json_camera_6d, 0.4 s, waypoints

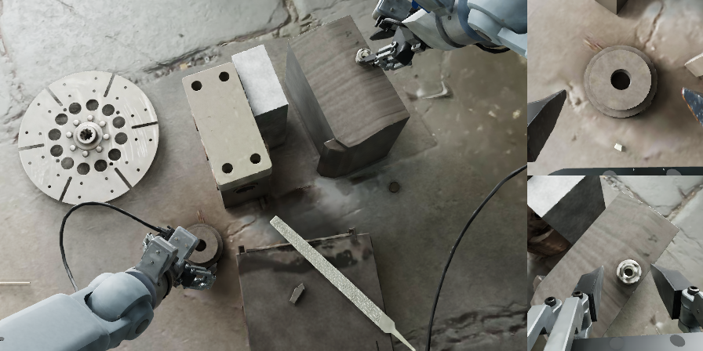R 176 -209 1142, -46 4 89, 40 -88 24, 46. L -131 138 1285, 28 -18 94, 84 53 -14, 100. Camera 1331, 0 -26 -97
{"right": {"position": [0.176, -0.209, 1.142], "rotation": [-0.795, -0.464, -0.391, 0.398, -0.885, 0.242], "gripper": 0.046}, "left": {"position": [-0.131, 0.138, 1.285], "rotation": [0.476, -0.827, -0.299, 0.835, 0.532, -0.142], "gripper": 0.100}}

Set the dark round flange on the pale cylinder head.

{"right": {"position": [0.176, -0.210, 1.142], "rotation": [-0.795, -0.465, -0.391, 0.399, -0.885, 0.240], "gripper": 0.047}, "left": {"position": [-0.120, 0.134, 1.337], "rotation": [0.476, -0.827, -0.299, 0.835, 0.532, -0.142], "gripper": 0.101}}
